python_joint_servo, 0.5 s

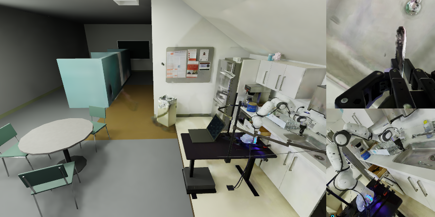R joints -19 21 12 -114 -7 141 -129, 633 -85 813, 12 -4 -99, -82 -57 -7, 16. Camera -1380 -1827 2036, 4 91 -41, 100 -4 0
arm.servo_j([-0.331, 0.368, 0.213, -1.991, -0.122, 2.464, -2.245])
arm.gripper.move(0.016)

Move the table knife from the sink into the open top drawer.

arm.servo_j([-0.191, 0.044, 0.305, -2.406, -0.028, 2.525, -1.716])
arm.gripper.move(0.000)
